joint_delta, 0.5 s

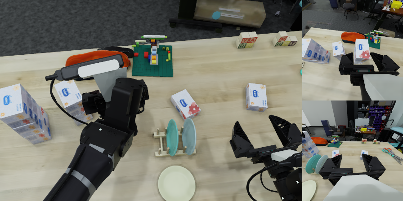R joints 1 -1 0 -6 -3 -2, 262 -233 157, 99 8 -8, 8 -100 2, 93. L joints -28 74 53 -15 -31 -21, 391 156 196, 85 14 -51, 17 -99 0, 84. Camera 19 90 768, 49 -5 -87, -11 -99 0

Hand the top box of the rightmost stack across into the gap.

L507500500495513514458
